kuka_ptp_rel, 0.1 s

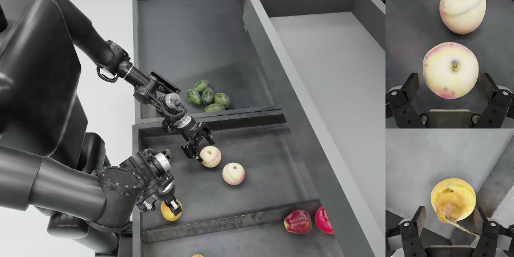R joints 63 2 -25 63 122 -29 28, 292 -85 80, 7 5 -100, 58 -82 0, 70. L joints -29 -4 -52 -35 -23 15 10, 436 125 54, 53 -33 -78, -53 -85 0, 87. Camera 362 -463 984, 2 61 -79, 100 -3 0

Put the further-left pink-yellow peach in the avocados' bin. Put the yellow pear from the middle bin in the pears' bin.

R: PTP_REL {A1 0.01, A2 -0.04, A3 -0.01, A4 -0.09, A5 0.05, A6 -0.03, A7 -0.18}
R: GRIP(29.0)
L: PTP_REL {A1 -0.03, A2 0.05, A3 -0.09, A4 0.07, A5 -0.09, A6 -0.06, A7 0.33}
L: GRIP(46.1)
